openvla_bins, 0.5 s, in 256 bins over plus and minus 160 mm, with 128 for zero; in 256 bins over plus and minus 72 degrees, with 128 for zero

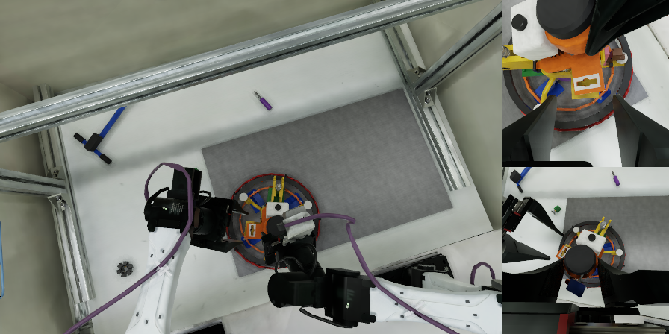R 60 143 779, -38 -62 68, 92 -35 20, 63. L -29 141 803, 44 23 87, -18 97 -17, 63. Camera 956, 0 -19 -98

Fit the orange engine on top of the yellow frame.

128 135 134 141 129 128 65 128 128 128 128 128 128 186
